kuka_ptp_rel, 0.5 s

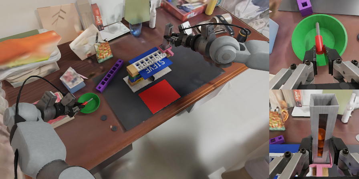R joints -142 -48 113 93 115 -17 44, 747 -115 234, 88 14 -45, 15 -99 -1, 26. L joints -41 -50 115 -34 -85 -10 72, 677 378 56, 29 -54 -79, -92 -37 -9, 13. Camera 231 308 814, 47 -22 -86, -44 -90 -1

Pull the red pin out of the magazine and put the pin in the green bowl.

R: GRIP(0.2)
L: PTP_REL {A1 1.88, A2 -0.30, A3 -0.30, A4 0.78, A5 -0.35, A6 -0.95, A7 -0.71}
L: GRIP(0.0)
